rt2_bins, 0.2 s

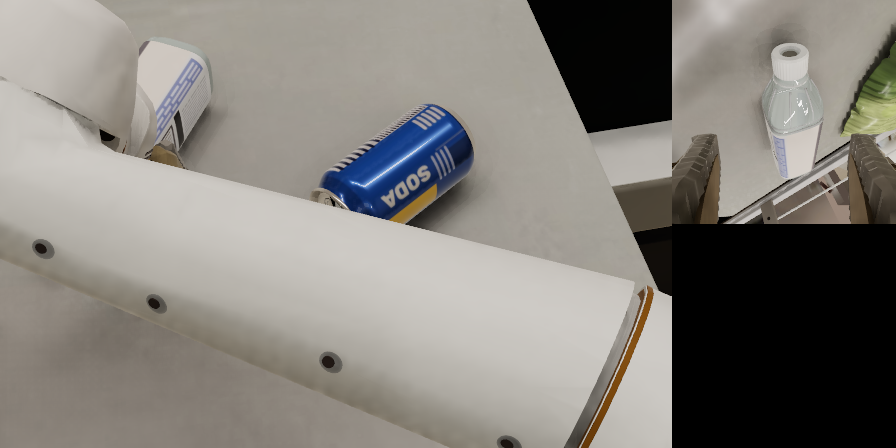R 664 65 84, 57 -4 -82, 54 78 33, 100. Camera 158 -2 666, 59 -10 -80, -17 -99 0

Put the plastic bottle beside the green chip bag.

0 111 128 151 128 128 128 109
